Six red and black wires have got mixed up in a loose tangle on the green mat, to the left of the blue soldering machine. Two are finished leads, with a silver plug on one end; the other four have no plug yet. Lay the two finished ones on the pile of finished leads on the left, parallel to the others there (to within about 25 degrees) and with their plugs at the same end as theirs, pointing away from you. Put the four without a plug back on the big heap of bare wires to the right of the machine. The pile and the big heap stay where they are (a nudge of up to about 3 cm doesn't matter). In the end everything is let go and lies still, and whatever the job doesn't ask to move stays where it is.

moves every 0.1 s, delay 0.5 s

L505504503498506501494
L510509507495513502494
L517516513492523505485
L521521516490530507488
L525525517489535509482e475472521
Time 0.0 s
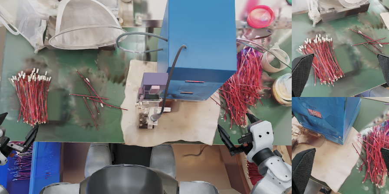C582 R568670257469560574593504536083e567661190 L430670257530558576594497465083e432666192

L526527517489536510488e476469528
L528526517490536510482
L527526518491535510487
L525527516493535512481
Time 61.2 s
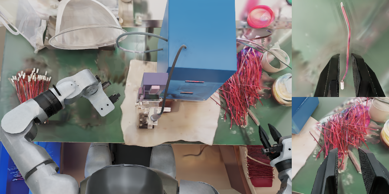C582 R599686253484547587598500518024e572647187 L471713277505600496420501440014e437649251

L499504496
L499504496
L499504496
L499503496
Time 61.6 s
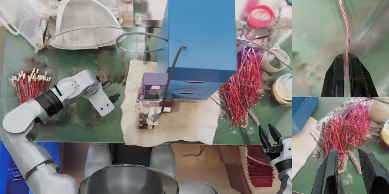C582 R599686253484547587598500518024e572647187 L471714277504600496420501440002e437650251

L499503497
L499496497
L499489497
L499481497
L501474500
L503480502
L503489501
L502495501
L502495502
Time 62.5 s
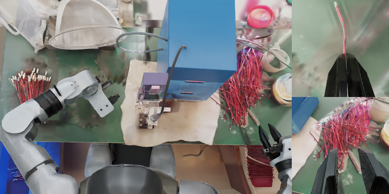C582 R599686253484547587598500518024e572647187 L470713276503600494420499441000e437649251

L501495503
L501496503
L501497502
L500498501
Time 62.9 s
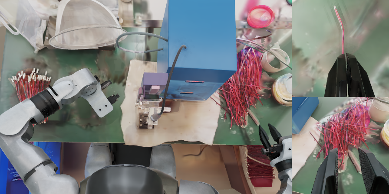C582 R599686253484547587598500518024e572647187 L470708275503600494419499441000e435647251

hold
hold
hold
hold
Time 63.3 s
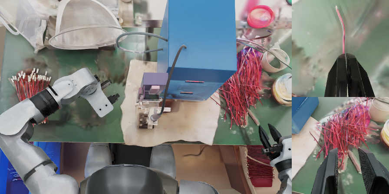C582 R599686253484547587598500518024e572647187 L471707276503600494419499441000e435646251

L489495499500503500500
L477490498500507500500
L457485495501515500500
L444484493501520500500
L435490491502524501500
L432496491503526501500
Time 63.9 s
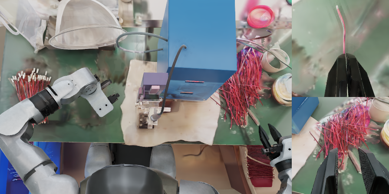C582 R599686253484547587598500518024e572647187 L470707276503600495420499441000e434645250

L427500490504527502500
L424503487503526503500
L432512486501521503500
L440520485499516504500
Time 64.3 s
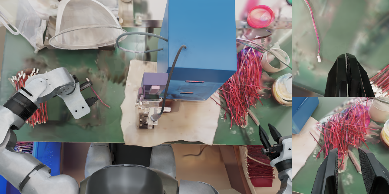C582 R599686253484547587598500518024e572647187 L454701275502600496412500453000e428640244

L459523489498509504500
L473523492498504504500
L486516494
L490510493498499502500
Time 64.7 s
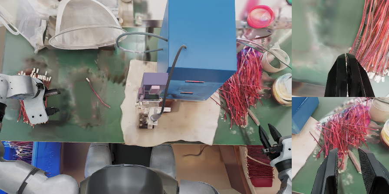C582 R599686253484547587598500518024e572647187 L431701275503600505402503482000e424637239

L493505493
L493505493498499502500
L493504492497499502500
L493504492497499502500
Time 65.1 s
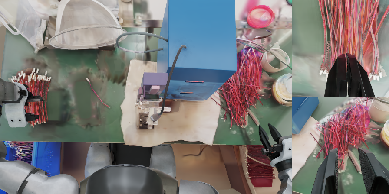C582 R599686253484547587598500518024e572647187 L420707273502600505400502494000e424639239

L495503494
L498502497
L498501498
hold
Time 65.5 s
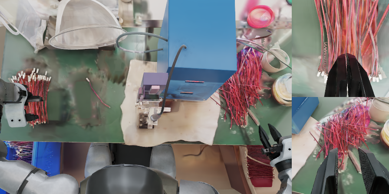C582 R599686253484547587598500518024e572647187 L419708273502600505400502494000e424640239

hold
hold
hold
L504490500500499500514
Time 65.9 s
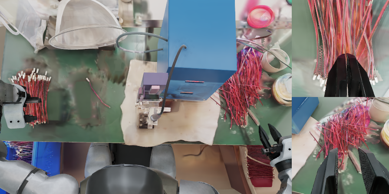C582 R599686253484547587598500518024e572647187 L418709272500600504400501493000e424640239

L507479500500499500514
L531479503499493499511
L553485506498487498500
L571494506498482495500
L577499505498480494500
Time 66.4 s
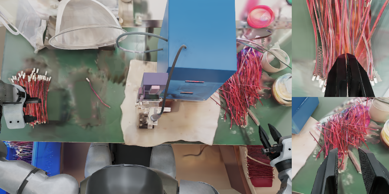C582 R599686253484547587598500518024e572647187 L417709272500600503400500493002e424640239

L576503502496479495500
L575504502495478496500
L572503502496478496500
L567502503497478497500
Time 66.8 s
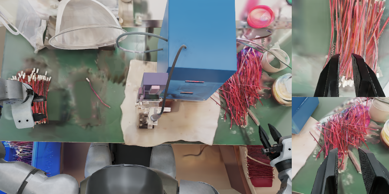C582 R599686253484547587598500518024e572647187 L426704272496600501401496484014e424639239

L554500504498482498500
L544499504498486498500
L523497504500491499500
L511496503501496499500
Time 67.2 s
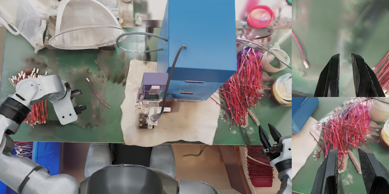C582 R599686253484547587598500518024e572647187 L452705273500600497408499462014e427643242

L504495503
L504495503
L504495502
L504495502
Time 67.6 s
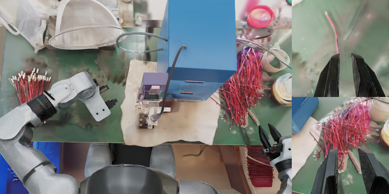C582 R599686253484547587598500518024e572647187 L470707273503600494417499445014e434649249

L504496502
L502497502
L502498501
hold
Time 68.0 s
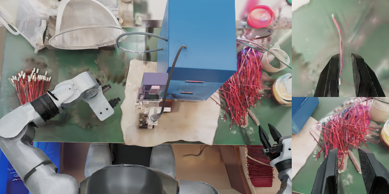C582 R599686253484547587598500518024e572647187 L471707274503600494418499443014e435650249

hold
hold
L500508501500499500500
L499516502500498500500
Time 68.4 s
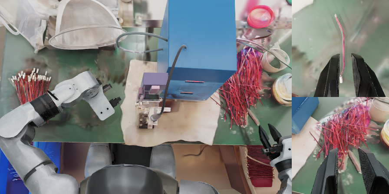C582 R599686253484547587598500518024e572647187 L472706274503600495418500443014e435649249

L497522502
L496524500
L497520499
L497516498
L497511498
L497507497
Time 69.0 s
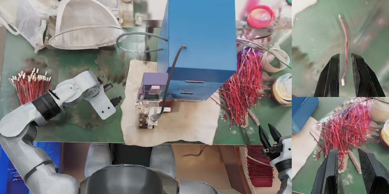C582 R599686253484547587598500518024e572647187 L473709275505600495419501441014e436650250

L498505497
L498505497
L498504497
L498504497
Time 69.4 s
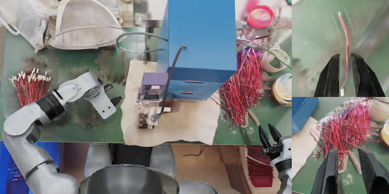C582 R599686253484547587598500518024e572647187 L472714275504600495420501440014e437653250

L498504497
L498505497
L498504497
L498504497
L498504497
L498504497
L498504497
L499503498499499501486
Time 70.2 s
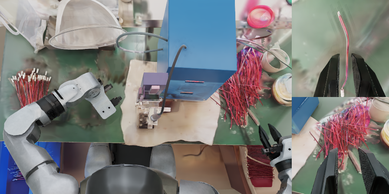C582 R599686253484547587598500518024e572647187 L472714275504600495419501441014e437653250

L499503499499499501486
L502503500
L502502501
L502502500
L503502500
L502496500
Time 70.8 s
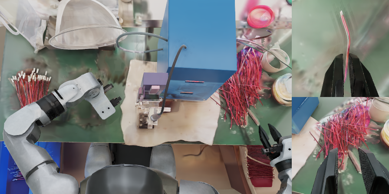C582 R599686253484547587598500518024e572647187 L472714275503600494419499442004e437653250

L502491500
L501480500
L502471501
L502477502
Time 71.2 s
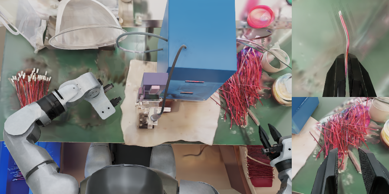C582 R599686253484547587598500518024e572647187 L471714274502600494419498442002e437653250

L502489500
L501496500
L501497501
L501497501
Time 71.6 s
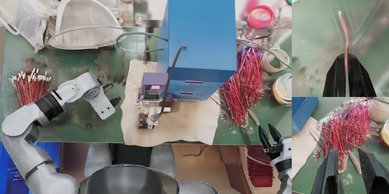C582 R599686253484547587598500518024e572647187 L471711275502600495419499441002e436652250

L501497502
L501497501
L500498501
hold
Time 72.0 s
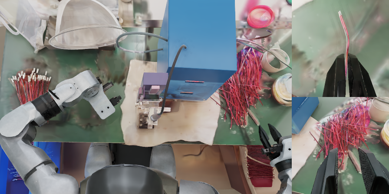C582 R599686253484547587598500518024e572647187 L472707275503600495419499441002e435650250

hold
hold
L491496499500503500499
L481492498500506500499
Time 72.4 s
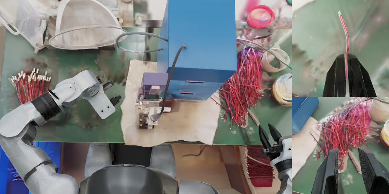C582 R599686253484547587598500518024e572647187 L472707275503600495419499441002e435649250

L465487496500512500499
L455485494501517500499
L447489492502520500499
L445493491504522501499
L439498491506523502499
L438502489505524503499
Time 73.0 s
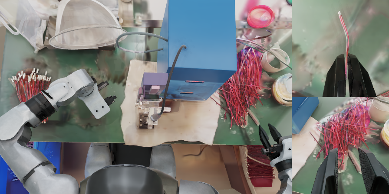C582 R599686253484547587598500518024e572647187 L467705275502600495418499443002e432647248

L435504489505523503499
L433504488505521503499
L444513488503516503499
L455521490501511504499
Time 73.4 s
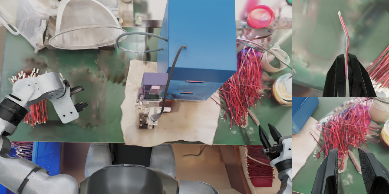C582 R599686253484547587598500518024e572647187 L448700274501600500408501462002e425640240

L472524493500505503499
L481522495500502503499
L489514495
L492508494
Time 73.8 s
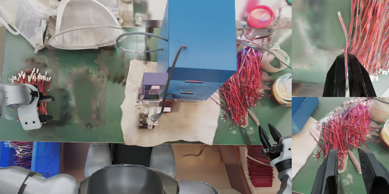C582 R599686253484547587598500518024e572647187 L427701272502600510401503488002e422637234

L493505493498499501499
L494505493497499501499
L494504493497499502499
L494504493497499502499
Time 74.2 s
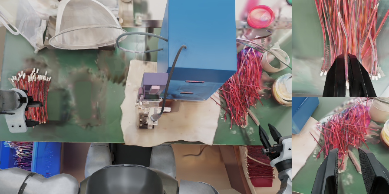C582 R599686253484547587598500518024e572647187 L420707271502599512400502496002e421639233

L496502495
L497502496
L498501497
L498501499
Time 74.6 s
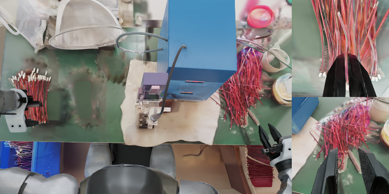C582 R599686253484547587598500518024e572647187 L419708271502599512400502496002e421639233

L500500499
hold
hold
hold
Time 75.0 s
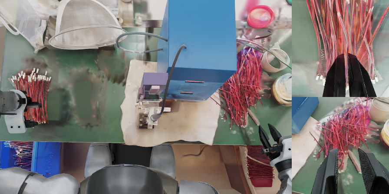C582 R599686253484547587598500518024e572647187 L418709270500599511400501495002e421639233

L500500500500500500514
L500500500500499500513
L500500500500499500509
hold
hold
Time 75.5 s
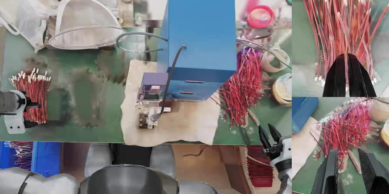C582 R599686253484547587598500518024e572647187 L418709270500599510400500495002e421639233

hold
hold
hold
L500491500
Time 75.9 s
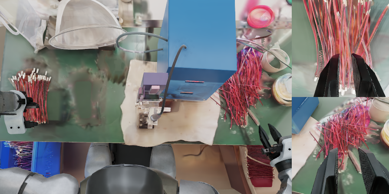C582 R599686253484547587598500518024e572647187 L418709270500599510400500495014e421639233

L501482500
L513469497494494499500
L525461495489487498500
L533465492486484495500
L532473490486485494500
L521487491490491495500
L512496495495496497500
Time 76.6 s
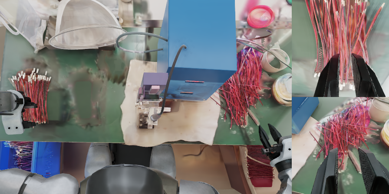C582 R599686253484547587598500518024e572647187 L417705270498600510400499493014e421637232

L504501498
L502500501
L502500501
hold
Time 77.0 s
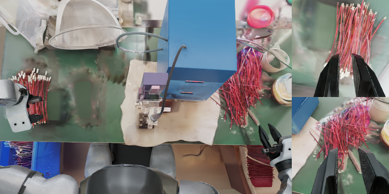C582 R599686253484547587598500518024e572647187 L426693268500600496403499477014e422634235

L502500501
hold
hold
hold
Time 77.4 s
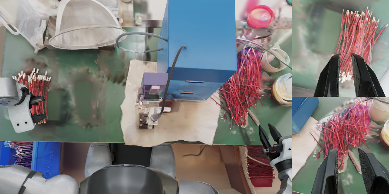C582 R599686253484547587598500518024e572647187 L427693267501600493403499474014e423634236

hold
hold
hold
hold
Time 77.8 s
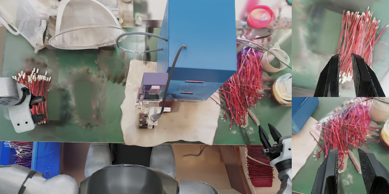C582 R599686253484547587598500518024e572647187 L428693267501600493403499474014e423634236

hold
hold
hold
hold
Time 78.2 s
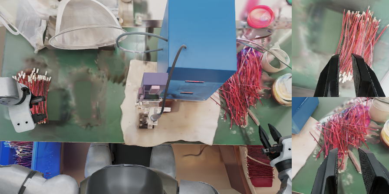C582 R599686253484547587598500518024e572647187 L428693267501600493403499474014e423634236

hold
hold
hold
hold
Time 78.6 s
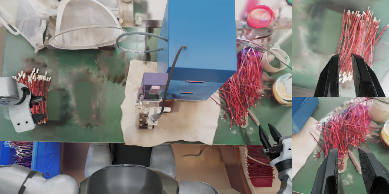C582 R599686253484547587598500518024e572647187 L428693267501600493403499474014e423634236

done
